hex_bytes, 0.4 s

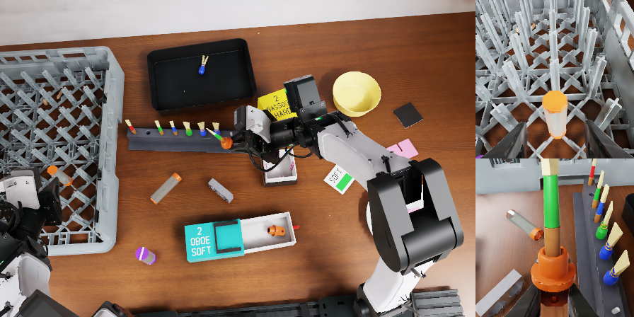R -16 787 337, -88 48 0, 0 1 100, 19. L -415 791 251, -5 48 87, 100 2 5, 39. Camera 915, -1 93 36, 100 1 0

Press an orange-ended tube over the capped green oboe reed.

800800800800800800D6D8107FE862808800804960
